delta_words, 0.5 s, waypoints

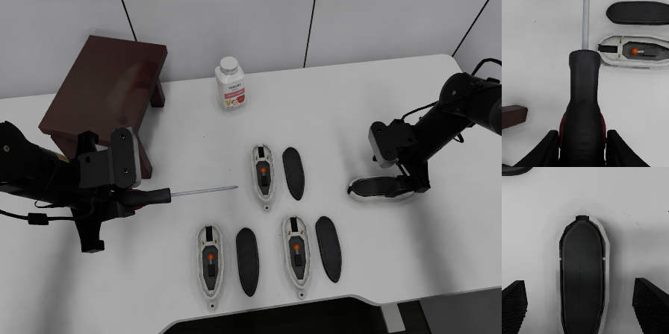R 260 615 356, -26 97 -3, -10 0 99, 73. L -188 494 242, 30 92 24, 18 19 -96, 32. Camera 693, 0 86 52, 100 0 0

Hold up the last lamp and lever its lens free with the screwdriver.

R left 7 down 58 away 1 tipaway 0 open 1 L right 0 tipaway 0 close 14
